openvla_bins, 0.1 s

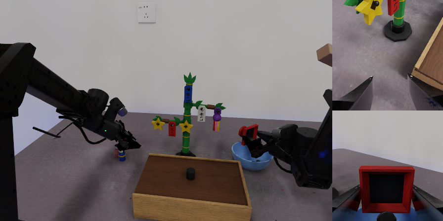R 288 85 767, -53 -32 79, 85 -21 49, 62. L -102 105 740, 67 46 58, 46 35 -82, 41. Camera 478, 0 -93 -38

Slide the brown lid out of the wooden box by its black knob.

128 128 128 128 128 128 149 145 130 114 128 143 136 116
